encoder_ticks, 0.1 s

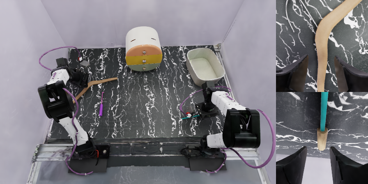R joints -3 79 40 -51 9 -103, 208 -375 39, 0 -16 -99, 98 19 -3, 42. L joints 19 109 77 -34 26 45, 409 394 62, 48 -30 -83, -52 -85 1, 48. Camera -178 25 951, 50 2 -86, 0 -100 -3
2017,2945,2508,1466,2145,876,42,2264,3284,2919,1656,2339,2559,48

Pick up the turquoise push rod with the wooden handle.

2023,2961,2491,1514,2146,899,41,2264,3284,2919,1656,2339,2559,49
